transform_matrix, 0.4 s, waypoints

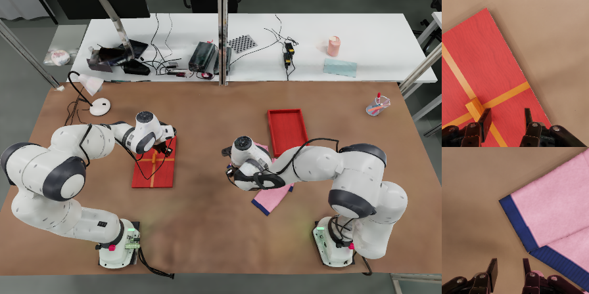R 288 -70 82, -1 0 -100, 40 -92 0, 35. L 401 327 111, 0 -1 -100, -47 -88 1, 45. Camera -145 21 1271, 45 0 -89, -1 -100 0
right matrix: 0.916 0.402 -0.006 0.288 0.402 -0.916 0.001 -0.070 -0.005 -0.003 -1.000 0.082; gripper: 0.035
left matrix: 0.885 -0.466 -0.003 0.401 -0.466 -0.885 -0.007 0.327 0.000 0.008 -1.000 0.111; gripper: 0.045

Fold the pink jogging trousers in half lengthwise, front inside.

right matrix: 0.827 0.562 0.000 0.189 0.562 -0.827 0.003 -0.144 0.002 -0.003 -1.000 0.088
left matrix: 0.375 -0.927 -0.006 0.412 -0.927 -0.375 -0.005 0.223 0.003 0.007 -1.000 0.103
